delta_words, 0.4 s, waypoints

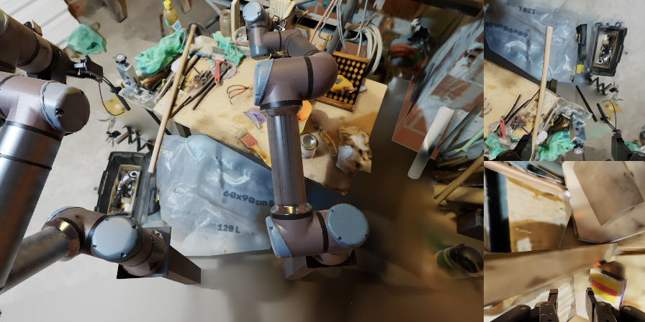R 134 879 1117, 35 77 54, -46 64 -61, 34. L -429 536 528, -3 88 47, -100 -1 -6, 87. Camera 962, -2 89 46, 100 2 0

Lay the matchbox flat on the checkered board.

R right 15 down 20 away 17 tipaway 0 close 33 L open 1
